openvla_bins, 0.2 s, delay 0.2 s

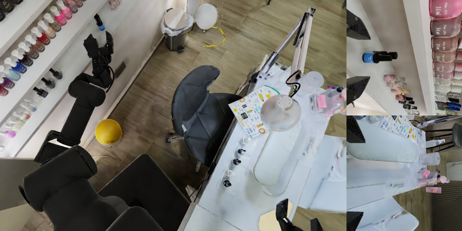R 462 328 708, 47 -53 71, 82 55 -14, 108. L -340 -372 906, -21 -88 43, 98 -20 5, 67. Camera 977, 0 -24 -97

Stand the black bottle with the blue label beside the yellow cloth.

128 128 128 128 128 128 255 128 128 128 128 128 128 156
